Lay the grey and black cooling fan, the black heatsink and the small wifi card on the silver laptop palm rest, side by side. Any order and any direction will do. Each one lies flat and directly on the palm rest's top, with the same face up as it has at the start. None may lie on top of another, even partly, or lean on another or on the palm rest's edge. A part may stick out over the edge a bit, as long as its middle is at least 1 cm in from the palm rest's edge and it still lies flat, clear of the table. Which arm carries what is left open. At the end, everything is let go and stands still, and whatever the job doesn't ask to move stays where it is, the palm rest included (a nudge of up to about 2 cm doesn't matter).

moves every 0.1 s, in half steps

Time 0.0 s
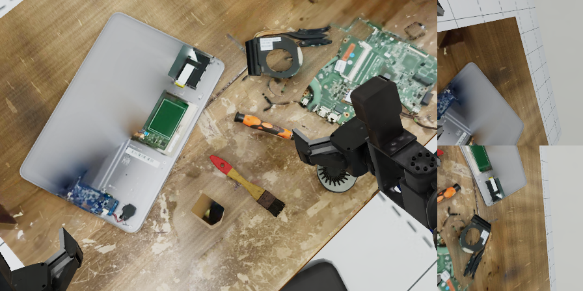C576 R535696315455561565582500557107e598687220 L431696268473559576595502532107e468689159

R509514490487504494495
R518528483475510488495
R524520485474512490500
R525520495479510487500e561488586
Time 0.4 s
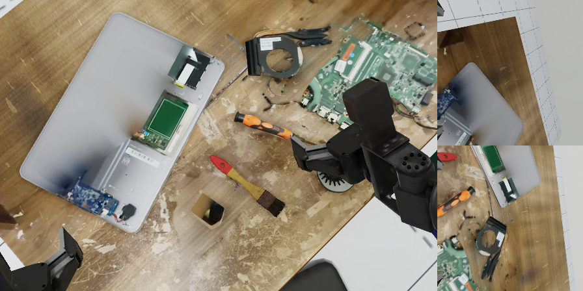C576 R536701311460570560584502554102e598688225 L431696268473559576595502532107e468689159

R533524489471512485500e555486597
R541528484464516482500e567476599
R551536478456520480500e585460601
R555544471449520475500e594446599
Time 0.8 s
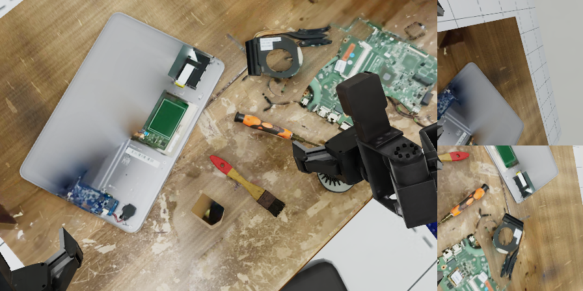C576 R537704309466578553587504550102e606686235 L431696268473559576595502532107e468689159

R558554468446520472500e599432599
R551558470450518472500e596420595
R535550475463512478500
R522542478468508481500
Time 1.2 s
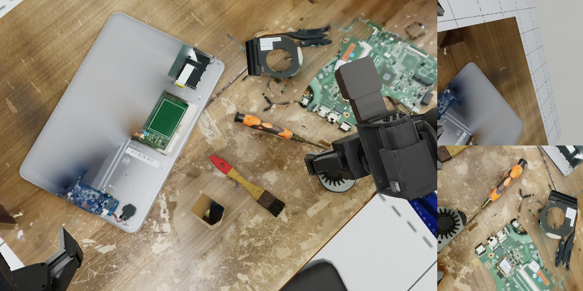C576 R546714303486596524593505536102e623671254 L431696268473559576595502532107e468689159

R521542481469510484500e531436573
R519542487472510483500
R516538488473508485500
R508528494480506490500e497474543
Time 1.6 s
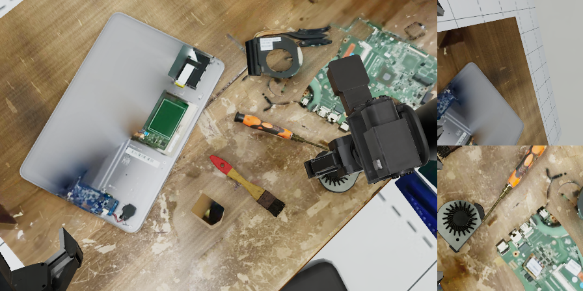C576 R549722299497600505596502529102e626663265 L431696268473559576595502532107e468689159

R506522502492504493500e502476532
R504520501
R503518499499502497500
R503516499496502499500
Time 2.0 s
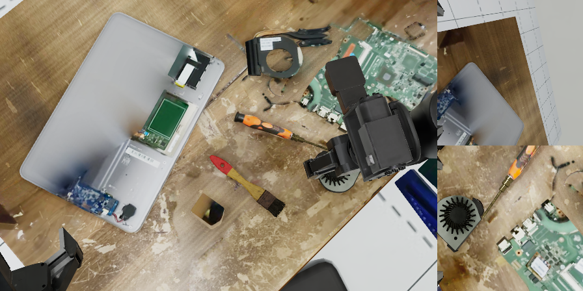C576 R550725299499600502596500527102e626661268 L431696268473559576595502532107e468689159

R500516500e505474525
R501514503e505468529
R507512504499500496500
R500510500
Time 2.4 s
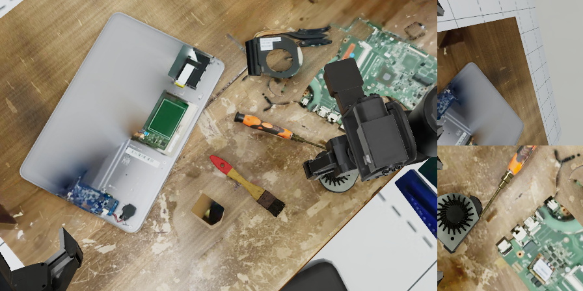C576 R550729299500600500596500527102e626657271 L431696268473559576595502532107e468689159

R500504500e500488513
Re503484511
hold
hold
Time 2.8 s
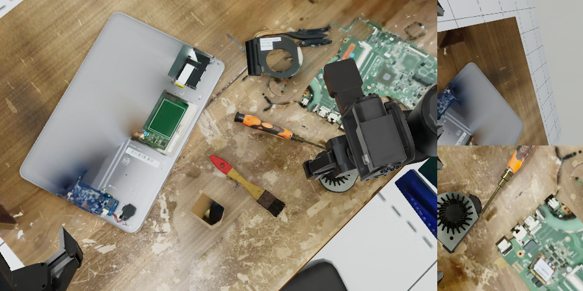C576 R551729299501600500596499526102e626656273 L431696268473559576595502532107e468689159

hold
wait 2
R501512498
R501524498499502502500
R503534497
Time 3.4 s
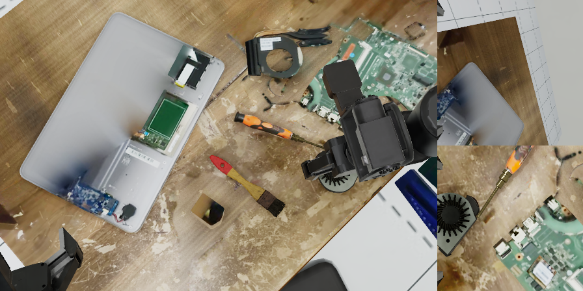C576 R550732299499600500597501526102e626657273 L431696268473559576595502532107e468689159

R506540495498504499500e497500503
R504536495e496498507
R504528499
R501518503
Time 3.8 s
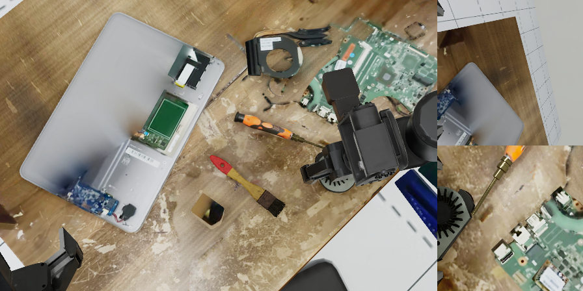C576 R550737298499600500597501525102e626657273 L431696268473559576595502532107e468689159

R500512500
R502506501500500500467
R502504501500500500467
R502504501501500498474
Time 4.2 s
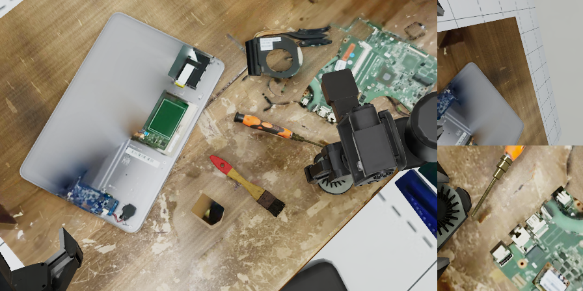C576 R550739298499600500597501524082e625657273 L431696268473559576595502532107e468689159

R502502501501500498488
R502502501500500500488
R502502501500500500488
R503490499
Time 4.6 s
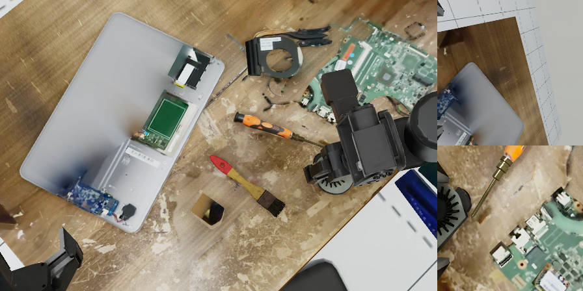C576 R550738298499600500597501524082e625657273 L431696268473559576595502532107e468689159

R504478499
R502454501e512468514
R501436503e515458519
R500454506
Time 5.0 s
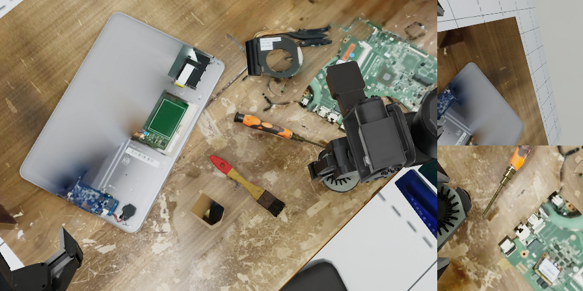C576 R551730298499600499597501524082e627652275 L431696268473559576595502532107e468689159

R499484504
hold
hold
R500476500500498500490
R497454501
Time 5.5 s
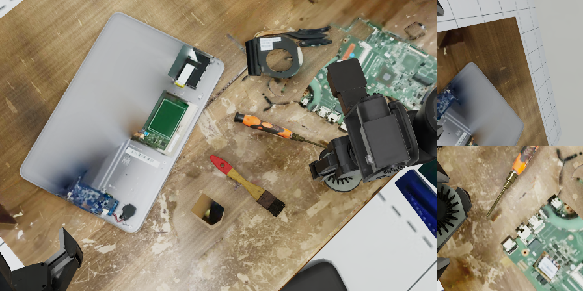C576 R551726298500600499597501525082e627651276 L431696268473559576595502532107e468689159

R463440503503494499490
R433436500503492499490
R411460495501492504490e444528539
R418486499501494504490e444506549
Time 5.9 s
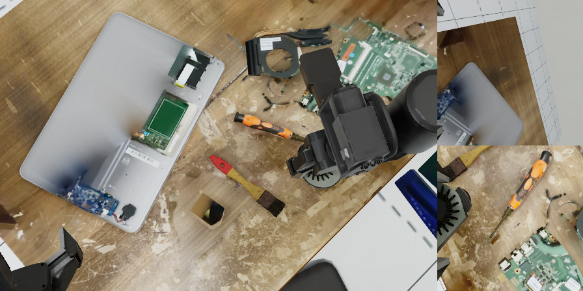C576 R538717297500600499596500529082e620654281 L431696268473559576595502532107e468689159

R425496497
R425496499502496501490
R423500497500494500490e432494550
R425500497501494498490e430490549
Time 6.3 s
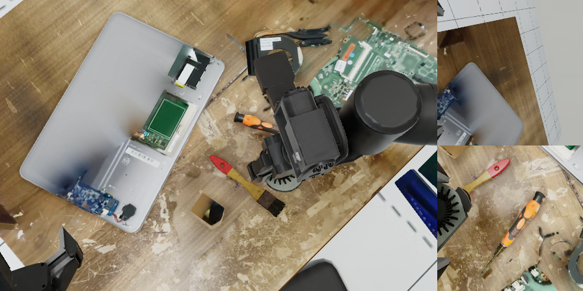C576 R525716296499600499595501531082e610654289 L431696268473559576595502532107e468689159

R426498502503494499490
R425498499502494501490
R425500497500496500490
R454500498e454482527
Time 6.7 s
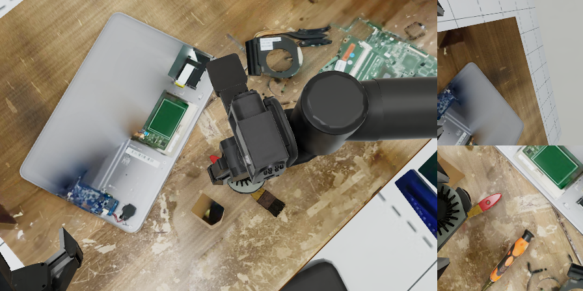C576 R510716295500600499594501535082e595655296 L431696268473559576595502532107e468689159

R454500500501496498490
R442502503
R424500495500494500490
R426502495e424480520
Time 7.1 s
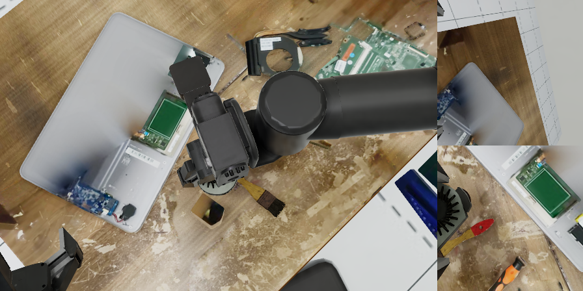C576 R497716294500600499593500537082e582654299 L431696268473559576595502532107e468689159

R425500497502494501490e422470521
R427498504504494499490
R456500501
R454502498
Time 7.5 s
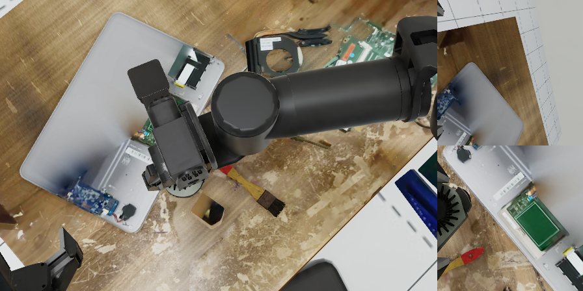C576 R486716294500600500592500540082e570650301 L431696268473559576595502532107e468689159

R440502498500496500490e433468506
R425500493500494500490e417458505
R431510505503494499490
R432526502
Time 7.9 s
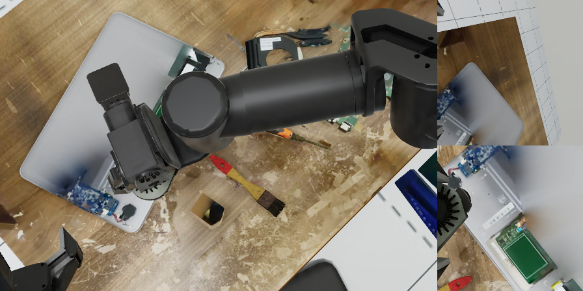C576 R471718293500600499590501543082e555645301 L431696268473559576595502532107e468689159

R437532499501496498490
R459544497e443492480
R481552500e464496487
R498550508
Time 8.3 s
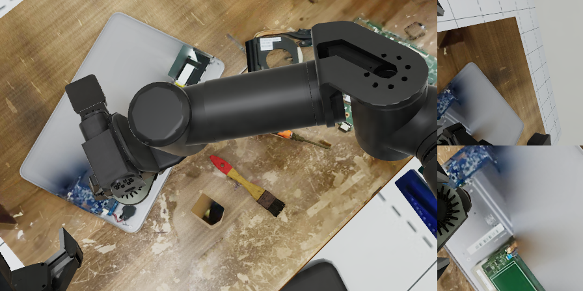C576 R464726293500600500590500544082e545645297 L431696268473559576595502532107e468689159

R497540503
R497532497
R499528496
R501524498
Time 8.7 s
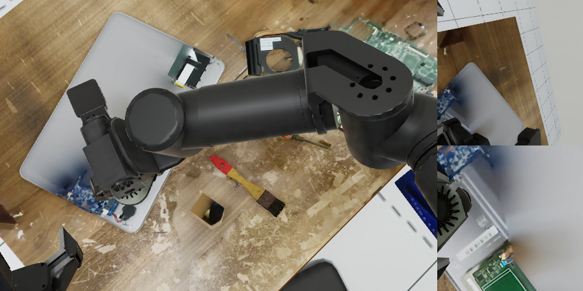C576 R463732293500600500590500544082e542647295 L431696268473559576595502532107e468689159

R503522499
R501518498
R501518498
R501518496
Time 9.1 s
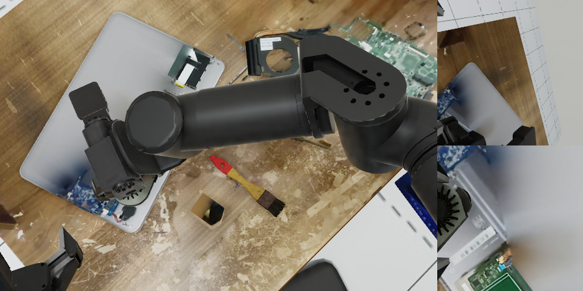C576 R463735293500600500590500544082e541648294 L431696268473559576595502532107e468689159

R503518497
R503512497
R501506498
R501504498
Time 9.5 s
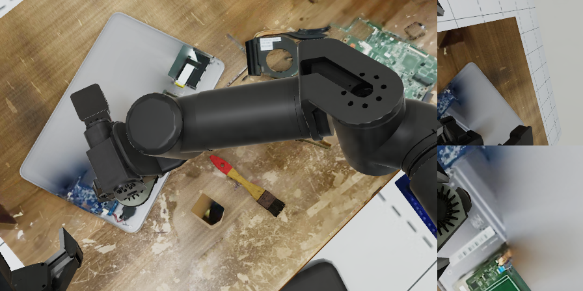C576 R463736293500600500590500544082e541649294 L431696268473559576595502532107e468689159

R501504498
R503504499
R503504499
R503504499
R501504498
R501504498
R503504499500498500514
R503504499500498500512
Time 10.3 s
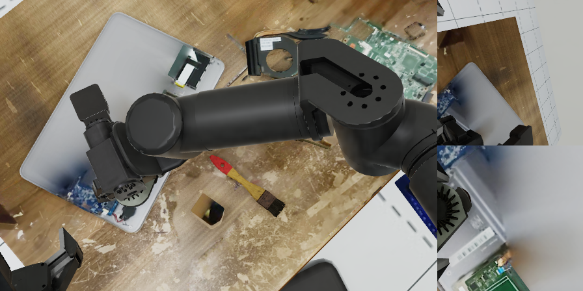C576 R463736293500600500589500545087e541649293 L431696268473559576595502532107e468689159

R503504499500498500509
hold
hold
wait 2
R503476499
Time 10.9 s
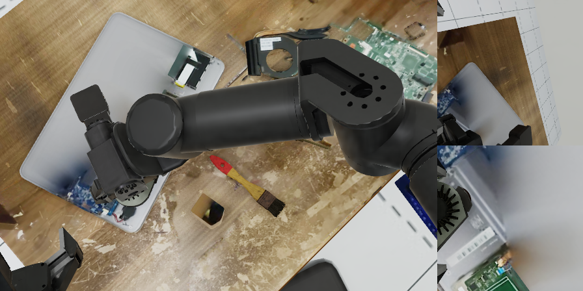C576 R464736293500600500589500545092e541648294 L431696268473559576595502532107e468689159

R502452501
R512434521500484500500
R528430536499468502500
R542450553502466501512
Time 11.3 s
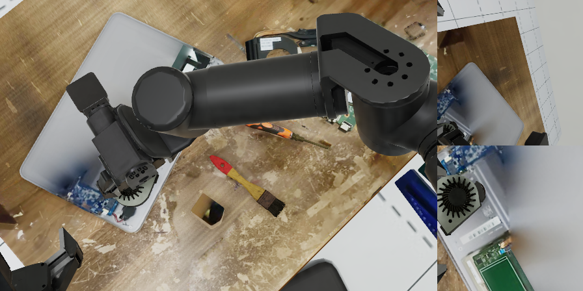C576 R468726296501600499581500558094e545643299 L431696268473559576595502532107e468689159

R547472557502468501512
R538488546502476501509
R539494548502478501500
R546496548502472501500
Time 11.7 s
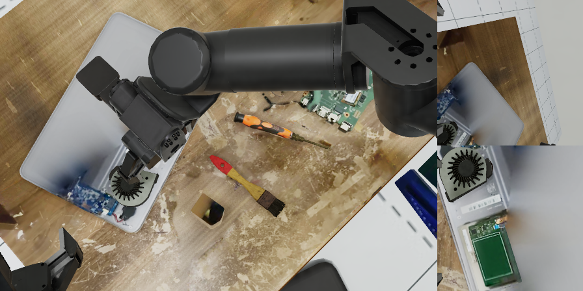C576 R477724305500600499567501574104e550638302 L431696268473559576595502532107e468689159

R542496547503480499500e517494507
R540494546500478500500e515496507
R542496545497472501500
R539496544500480500500
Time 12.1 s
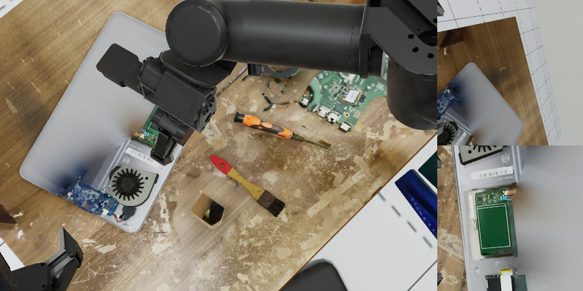C576 R486724314501600499553500585104e553636304 L431696268473559576595502532107e468689159

R536492545502480501500
R542494547502472501500
R537492543502478501500
R533492540499476502500
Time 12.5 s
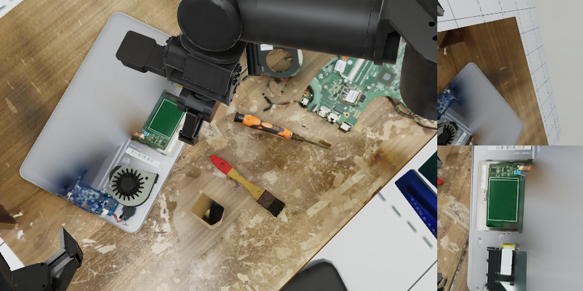C576 R494724322500600500538500593104e556633305 L431696268473559576595502532107e468689159

R542494545499470502500
R538492539502478501500
R538494537503476499500
R544496546500470500500e528456511
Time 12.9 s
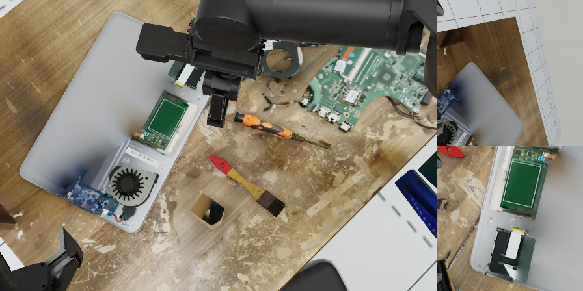C576 R502724330500600499519501598104e561628307 L431696268473559576595502532107e468689159

R541496542502476501500e524460510
R544494546503476499500
R546496546500470500500
R541496542503476499500
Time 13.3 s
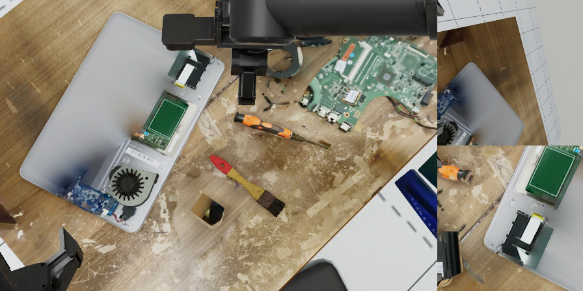C576 R511723339500600499501501600104e567621309 L431696268473559576595502532107e468689159

R540500538503484499500
R537502537502484501500
R538502537502488501500
R529502528500490500500
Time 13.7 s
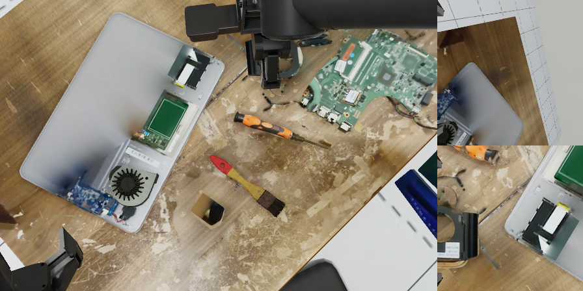C576 R519724346500600500490500600104e572620309 L431696268473559576595502532107e468689159

R519508521500494500500
R514514517e509516499
R509514511e506518500
R505514504
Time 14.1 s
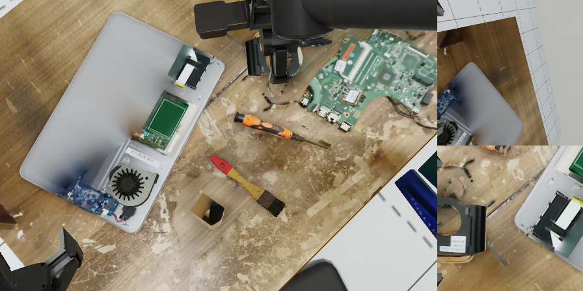C576 R522727348501600500489500599104e573621309 L431696268473559576595502532107e468689159

R502512507
R504512508
R505512506
R505510506
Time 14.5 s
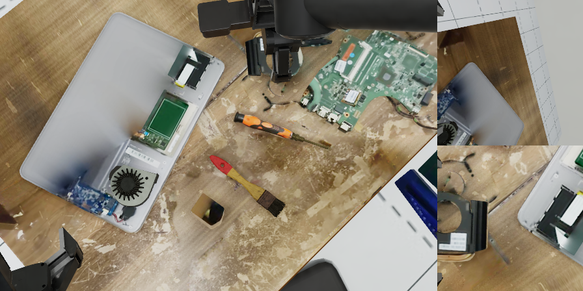C576 R523729350500600500489500599104e573623309 L431696268473559576595502532107e468689159

R501506504
hold
hold
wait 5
R504512499
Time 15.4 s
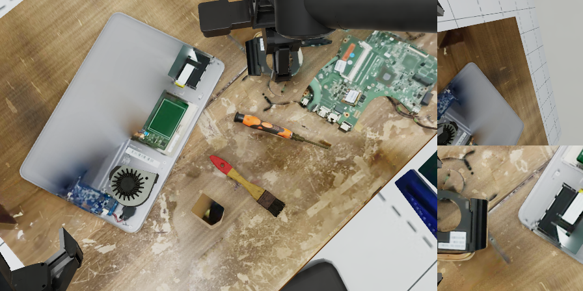C576 R523729350500600500489500599104e573623309 L431696268473559576595502532107e468689159

R507524498500504500500
R509532497
R506536495
R501532496
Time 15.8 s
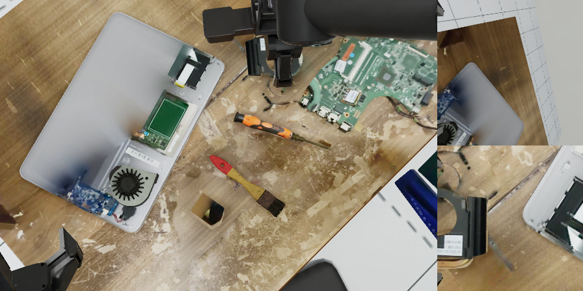C576 R524736350500600500491500600104e572627309 L431696268473559576595502532107e468689159

R501528498
R500518500
R500510500
R499504502501502503467
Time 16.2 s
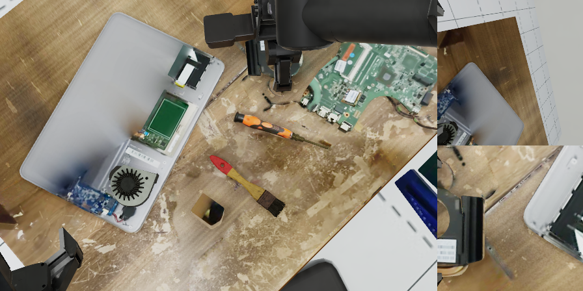C576 R524739349500600500491500600101e572630308 L431696268473559576595502532107e468689159

R497500501501502503467
R500500500499500502474
R499500497500500500489
R498500499500500500489
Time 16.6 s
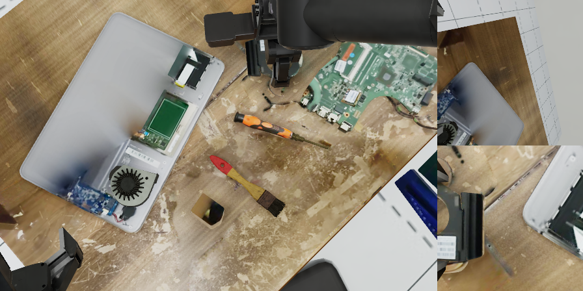C576 R524739350500600500491500600084e572629308 L431696268473559576595502532107e468689159

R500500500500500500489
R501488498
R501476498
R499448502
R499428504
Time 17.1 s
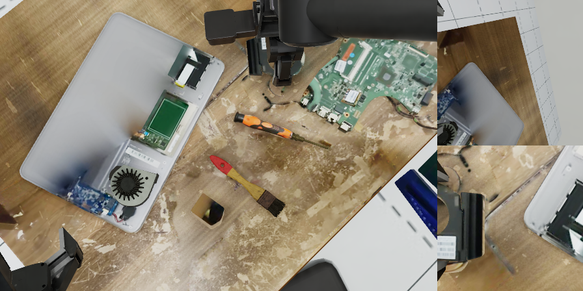C576 R525733349500600500491500600082e574626309 L431696268473559576595502532107e468689159

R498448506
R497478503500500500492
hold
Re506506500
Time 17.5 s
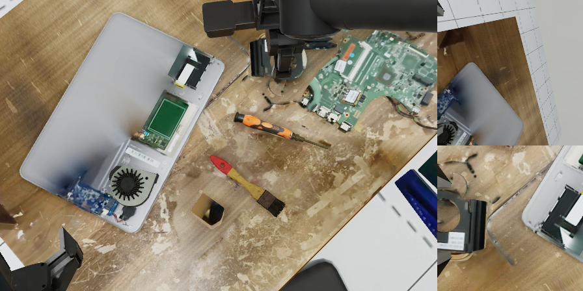C576 R524729349500600500490500600072e575623309 L431696268473559576595502532107e468689159

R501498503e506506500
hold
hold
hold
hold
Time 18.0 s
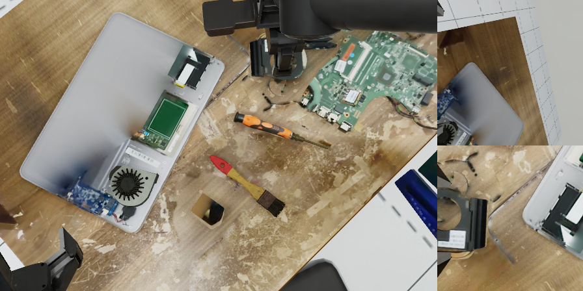C576 R524729350500600500491500600072e575624309 L431696268473559576595502532107e468689159

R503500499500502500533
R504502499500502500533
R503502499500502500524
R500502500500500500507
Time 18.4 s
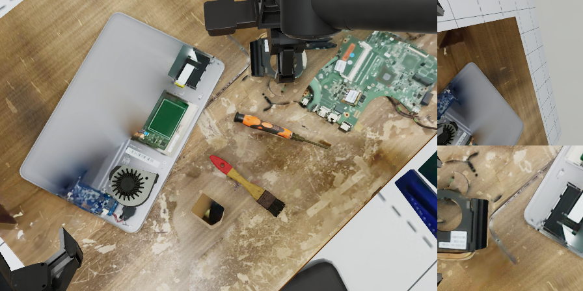C576 R525729350500600500492500600105e576624309 L431696268473559576595502532107e468689159

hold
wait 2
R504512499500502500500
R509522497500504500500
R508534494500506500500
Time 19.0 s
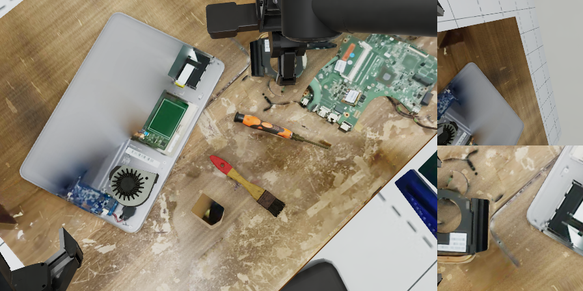C576 R526732349500600500493500600105e576626309 L431696268473559576595502532107e468689159

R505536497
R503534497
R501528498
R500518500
